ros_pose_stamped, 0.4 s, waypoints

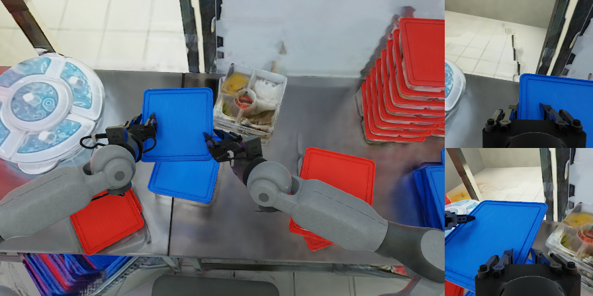R 590 34 294, 64 51 -57, 50 -84 -20, 31. L 632 217 294, 81 -1 -58, 10 -98 16, 37. Camera 117 -35 1261, 41 3 -91, 7 -100 0
right_pose: {position: {x: 0.5899, y: 0.0339, z: 0.2942}, orientation: {x: -0.865, y: -0.189, z: -0.418, w: 0.205}}
right_gripper: {position: 0.0314}
left_pose: {position: {x: 0.6318, y: 0.2168, z: 0.2941}, orientation: {x: 0.886, y: 0.082, z: 0.453, w: 0.049}}
left_gripper: {position: 0.0374}

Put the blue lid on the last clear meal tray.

right_pose: {position: {x: 0.5988, y: 0.0225, z: 0.2922}, orientation: {x: -0.866, y: -0.183, z: -0.420, w: 0.202}}
right_gripper: {position: 0.0302}
left_pose: {position: {x: 0.6480, y: 0.1879, z: 0.2901}, orientation: {x: 0.887, y: 0.073, z: 0.453, w: 0.058}}
left_gripper: {position: 0.0360}
